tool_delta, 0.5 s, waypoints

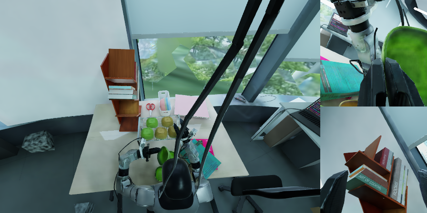R 98 670 475, -40 -64 66, 57 39 72, 69. L -14 755 343, 97 -22 11, -2 -50 -87, 2. Camera 1021, -1 74 67, 100 1 0

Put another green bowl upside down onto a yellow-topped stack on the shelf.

R506452461517514537501 L589474550483535491498
